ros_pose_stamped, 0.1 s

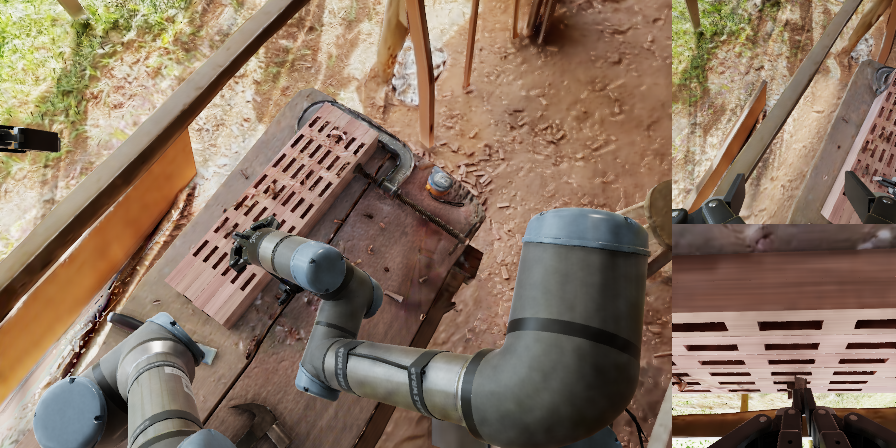R 353 207 110, 38 60 -71, -85 53 0, 7. L 371 467 413, 45 -1 -89, 2 -100 2, 88. Camera 41 0 1004, 37 1 -93, 7 -100 2
right_pose: {position: {x: 0.3531, y: 0.2067, z: 0.1105}, orientation: {x: -0.447, y: 0.809, z: 0.184, w: 0.334}}
right_gripper: {position: 0.0075}
left_pose: {position: {x: 0.3705, y: 0.4673, z: 0.4134}, orientation: {x: 0.972, y: 0.013, z: 0.233, w: 0.008}}
left_gripper: {position: 0.0876}

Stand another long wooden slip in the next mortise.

right_pose: {position: {x: 0.3524, y: 0.2070, z: 0.1065}, orientation: {x: -0.447, y: 0.809, z: 0.185, w: 0.334}}
right_gripper: {position: 0.0000}
